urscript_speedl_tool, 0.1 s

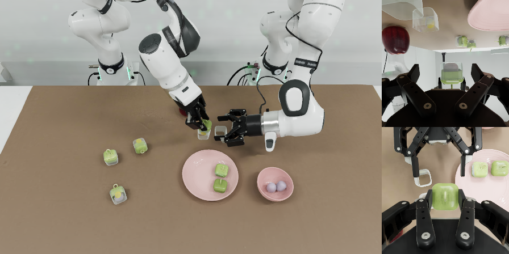R 65 729 554, 48 87 -9, -20 1 -98, 45. L 109 764 557, -91 38 17, -19 -3 -98, 88. Camera 880, 2 81 59, 100 -2 0

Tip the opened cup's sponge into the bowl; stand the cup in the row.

speedl(in_tool([0.033, -0.006, 0.020, 0.00, 0.00, 0.00]), a=5) # right
rq_move(198) # right
speedl(in_tool([-0.005, 0.002, 0.007, 0.04, -0.01, 0.00]), a=5) # left
rq_move(1) # left
